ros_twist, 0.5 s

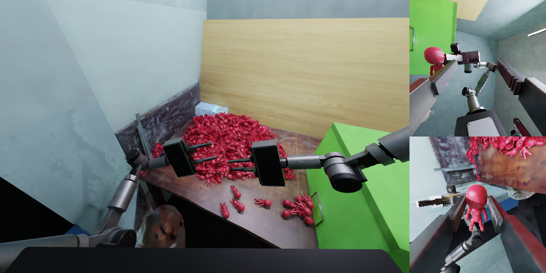R 501 -109 283, 30 84 -44, -35 -34 -88, 29. L 528 -25 335, -3 -94 33, 24 32 92, 57. Base. Camera 141 0 720, 78 0 -63, 1 -100 0

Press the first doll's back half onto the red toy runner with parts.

right_twist: {linear: {x: -0.016, y: -0.117, z: -0.223}, angular: {x: -0.53, y: 0.95, z: -0.63}}
right_gripper: {position: 0.000}
left_twist: {linear: {x: 0.000, y: 0.000, z: 0.000}, angular: {x: 0.00, y: 0.00, z: 0.00}}
left_gripper: {position: 0.057}
cmd_vel: {linear: {x: 0.000, y: 0.000}, angular: {z: 0.000}}
